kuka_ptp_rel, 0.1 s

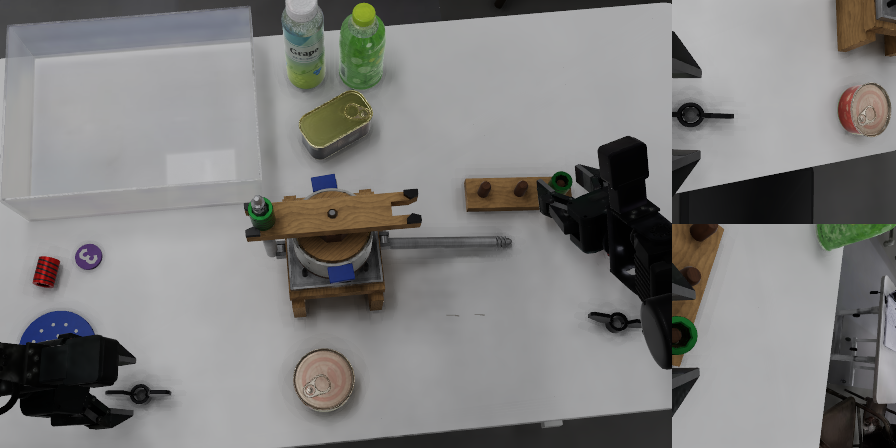R joints -28 -34 31 -63 -34 24 12, 613 -300 50, 74 27 -62, 34 -94 0, 51. L joints -15 63 -40 -101 6 13 -58, 358 266 72, 0 -51 -86, -100 0 0, 55. Camera 217 14 1034, 33 -1 -94, -3 -100 0

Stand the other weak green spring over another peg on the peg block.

R: PTP_REL {A1 0.60, A2 -1.02, A3 -0.33, A4 -2.34, A5 -0.84, A6 1.29, A7 -0.56}
R: GRIP(52.2)
L: GRIP(56.0)
